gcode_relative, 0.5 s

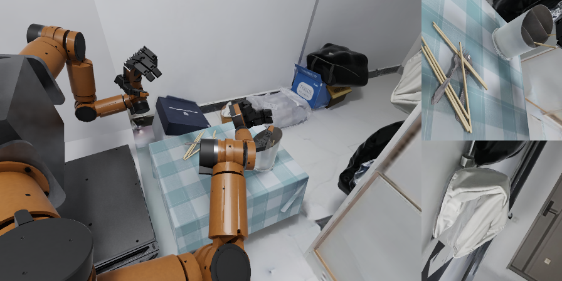R 705 -166 246, 96 -28 5, -26 -93 -25, 25, tips -95 -80 142, -87 -103 146, -63 -119 143, -37 -90 43, -19 -109 35. L 340 167 306, 29 -82 -50, 59 -26 77, 84, tips -95 67 155, -127 154 152, -103 174 151, -37 90 43, -19 109 35. Camera 223 -673 794, 30 65 -70, 91 -42 0

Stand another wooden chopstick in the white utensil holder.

T1 G91 G1 X-12.4 Y27.3 Z5.8 A5.4 B1.0 C1.9 S23.9
T2 G91 G1 X0.0 Y0.0 Z0.0 A0.0 B0.0 C0.0 S83.9
